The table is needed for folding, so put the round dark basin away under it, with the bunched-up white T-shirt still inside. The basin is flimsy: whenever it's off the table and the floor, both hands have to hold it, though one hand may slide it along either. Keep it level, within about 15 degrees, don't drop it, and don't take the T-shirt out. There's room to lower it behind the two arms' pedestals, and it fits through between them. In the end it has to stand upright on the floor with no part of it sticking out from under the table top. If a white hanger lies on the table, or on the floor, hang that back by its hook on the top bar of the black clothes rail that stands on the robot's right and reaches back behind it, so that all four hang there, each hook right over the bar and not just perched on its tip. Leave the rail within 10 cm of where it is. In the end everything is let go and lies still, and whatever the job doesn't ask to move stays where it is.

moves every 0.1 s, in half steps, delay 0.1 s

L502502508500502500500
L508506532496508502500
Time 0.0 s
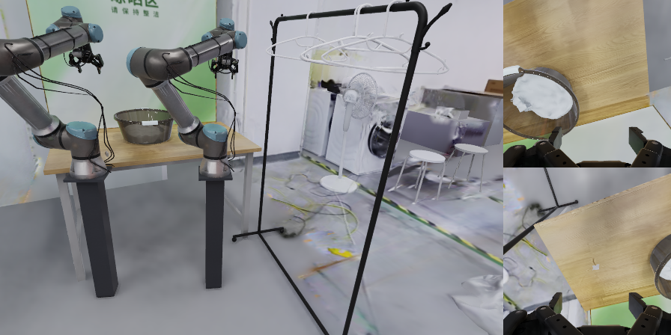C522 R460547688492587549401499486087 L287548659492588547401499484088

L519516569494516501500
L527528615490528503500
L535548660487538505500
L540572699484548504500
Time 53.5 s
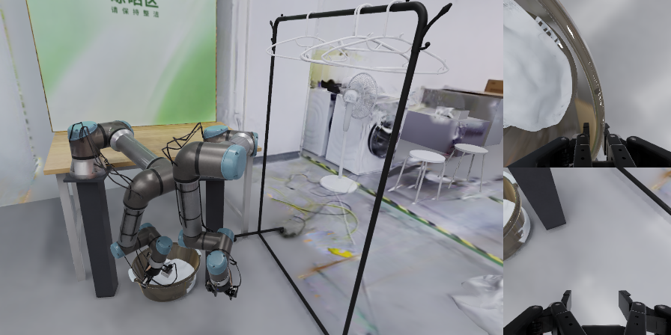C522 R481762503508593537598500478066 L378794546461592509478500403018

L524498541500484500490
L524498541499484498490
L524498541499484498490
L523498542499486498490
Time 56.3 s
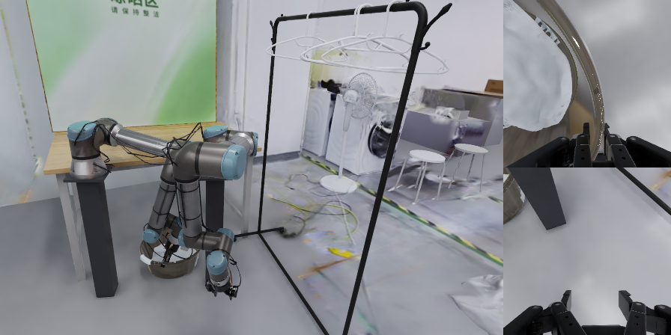C522 R481762503508593537598500478066 L390793585461592496511500401018

L512498548500492500490
L510498549500492500490
L510498549500492500490
L511498551500492500490
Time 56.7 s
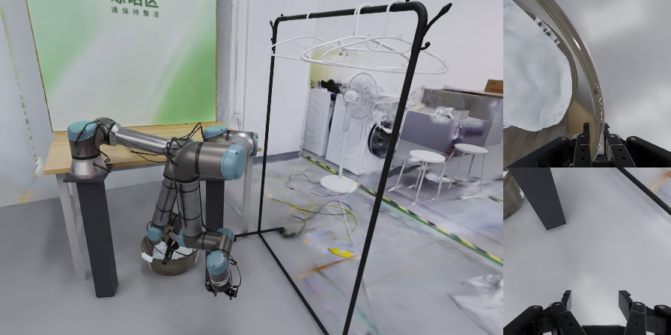C522 R481762503508593537598500478066 L390793590461592494514500401018

L511498551499492498490
L511498551499492498490
L510498549499492498490
L510498549500492500490
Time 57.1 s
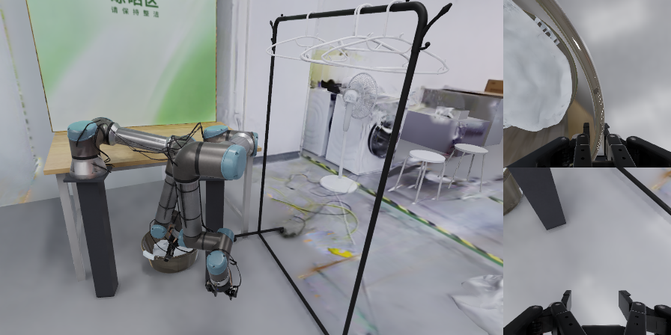C522 R481762503508593537598500478066 L391793596461592493517500401018

L508498550500494500490
L507498551500494500490
L507496551502494499490
L507496551501494497490
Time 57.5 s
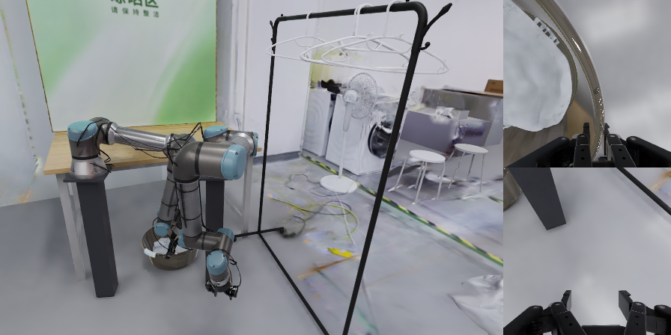C522 R481762503508593537598500478066 L391793602461592492520500402018

L507496551501494497490
L507498551499494498490
L507498551500494500490
L505498552500494500490
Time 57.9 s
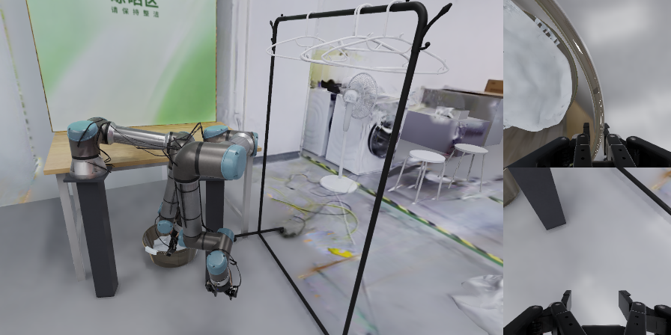C522 R481762503508593537598500478066 L391793608461592491522500403018

L504498550
L502498551500494500490
L502498551
L500496552499494498490
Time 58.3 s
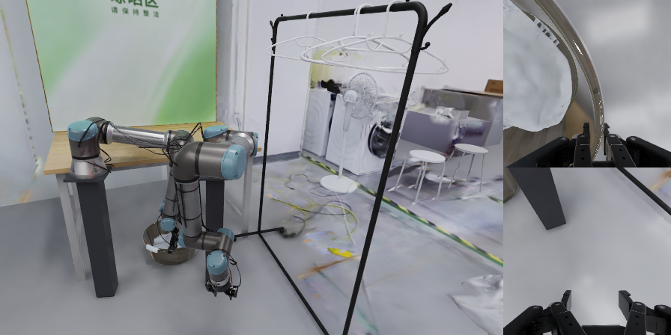C522 R481762503508593537598500478066 L391793614461592490524500403018

L500496552
L500496552499494498490
L502496551
L500498552
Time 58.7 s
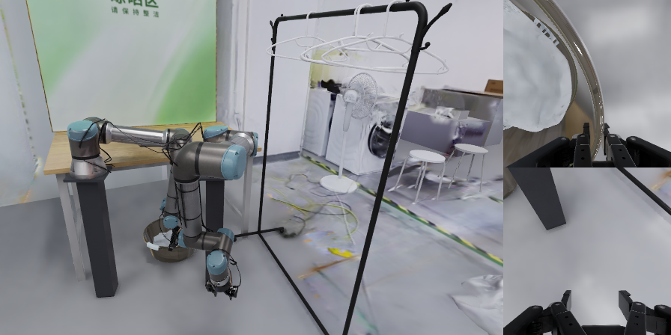C522 R481762503508593537598500478066 L391793620462592489526500404018

L499498550502496499490
L498498551
L496498552
L496496552500496500490
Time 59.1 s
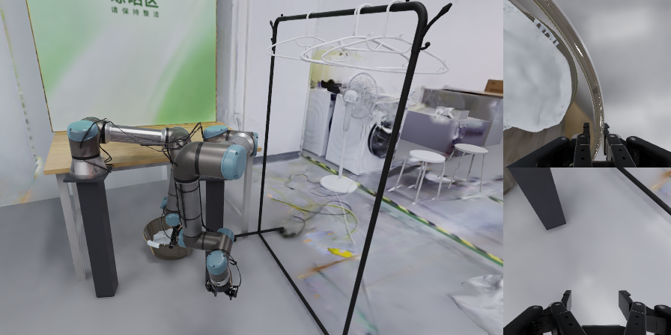C522 R481762503508593537598500478066 L390793625462592489528500404017

L496496552
L496496552
L495496550500496500490
L493498551
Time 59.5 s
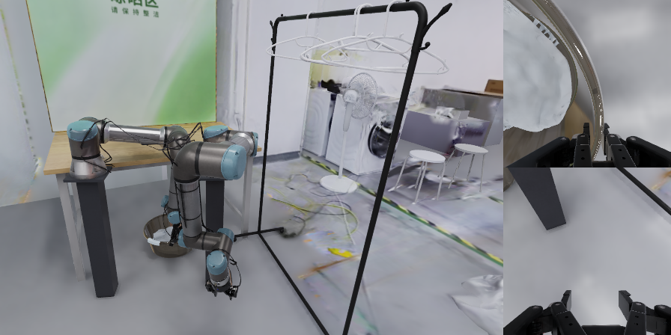C522 R481762503508593537598500478066 L389793631462592488529500404017

L492498549
L491498550
L489496551
L489496551501498497490
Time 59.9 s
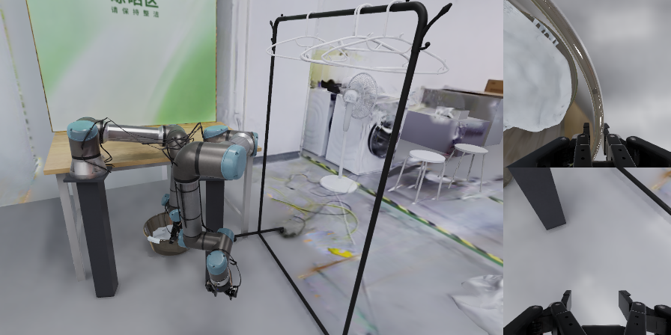C522 R481762503508593537598500478066 L387793637462592488530500405017

L489496551
L489496551
L490496549
L493496538500498500540
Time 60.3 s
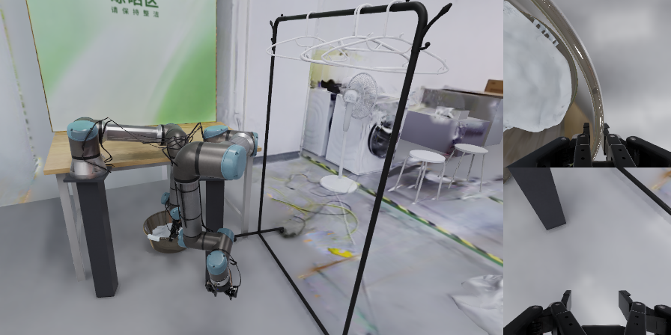C522 R481762503508593537598500478066 L385793642462592488531500405017

L496498527500498500540
L500498518500498500540
L504498512500498500540
L504498507500500500540
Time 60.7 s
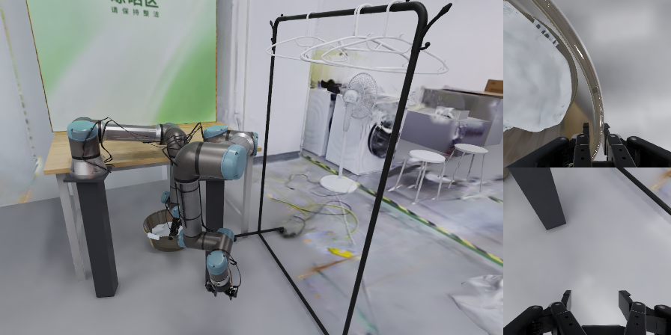C522 R481762503508593537598500478066 L384793646462592487531500405027

L503498505502500499529
L505498504502500499514
L504498503502500499509
L504498503500500500508
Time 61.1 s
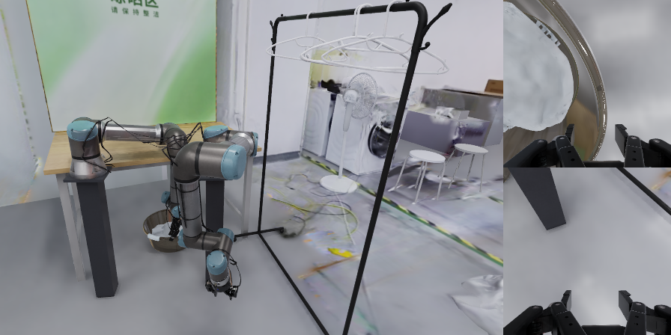C522 R481762503508593537598500478066 L384793646462592488531500405059

hold
hold
hold
hold
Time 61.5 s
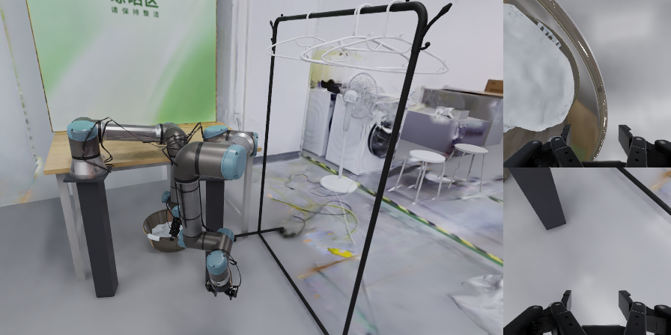C522 R481762503508593537598500478066 L385792647462592488531500405066

hold
hold
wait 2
L501488497500500500522
L505478497500500500522
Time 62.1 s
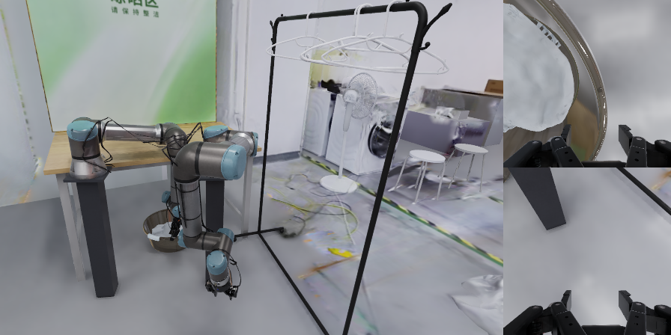C522 R481762503508593537598500478066 L385792647462592487531500405066

L507466496500500500522
L511458494502500499522
L511454494502500499515
L512452493
